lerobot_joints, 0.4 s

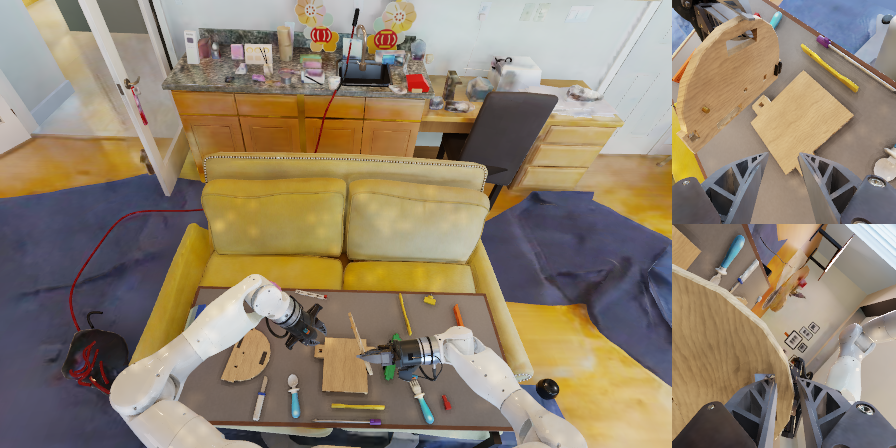R joints -47 -30 22 -87 -100 -28 -68, 352 -41 432, -12 99 -8, -65 -1 76, 14. L joints 11 -29 -11 -104 -18 -5 -71, 401 94 423, 1 -53 -84, -73 57 -37, 25. Camera -59 54 1451, 67 1 -74, 5 -100 3
{"right_j1.pos": -46.8, "right_j2.pos": -30.3, "right_j3.pos": 21.8, "right_j4.pos": -86.5, "right_j5.pos": -99.9, "right_j6.pos": -27.8, "right_j7.pos": -68.4, "right_grip.pos": 17, "left_j1.pos": 10.7, "left_j2.pos": -28.8, "left_j3.pos": -11.1, "left_j4.pos": -103.6, "left_j5.pos": -18.5, "left_j6.pos": -4.8, "left_j7.pos": -70.7, "left_grip.pos": 31}

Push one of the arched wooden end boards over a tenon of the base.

{"right_j1.pos": -49.3, "right_j2.pos": -29.1, "right_j3.pos": 21.6, "right_j4.pos": -84.8, "right_j5.pos": -92.9, "right_j6.pos": -32.3, "right_j7.pos": -66.3, "right_grip.pos": 0, "left_j1.pos": 14.6, "left_j2.pos": -29.1, "left_j3.pos": -8.6, "left_j4.pos": -99.3, "left_j5.pos": -19.4, "left_j6.pos": -1.0, "left_j7.pos": -67.7, "left_grip.pos": 32}
